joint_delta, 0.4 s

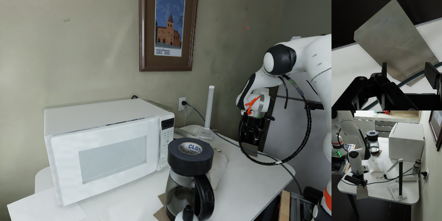R joints -37 39 -25 -104 23 138 -134, 319 -562 73, -2 0 -100, -85 52 1, 60. Camera 191 545 551, 58 -76 -30, -79 -61 4

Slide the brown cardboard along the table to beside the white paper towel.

R471522515536509488467499
